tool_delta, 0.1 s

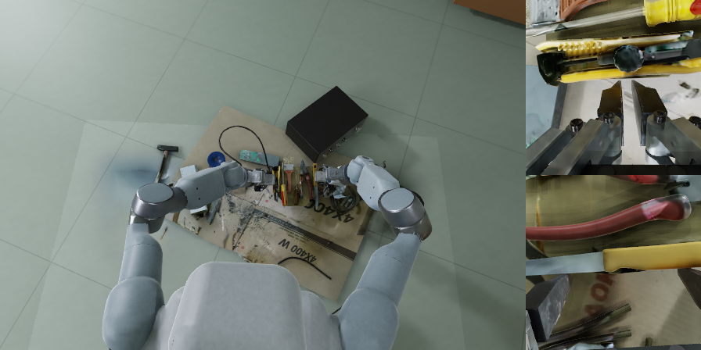R 247 1411 489, -35 92 17, 0 -18 98, 88. L 51 1414 494, 51 83 22, -2 26 -97, 9. Camera 1461, 1 94 35, 100 -1 0

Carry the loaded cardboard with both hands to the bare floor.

R532498480501503500499 L527505474498504500499
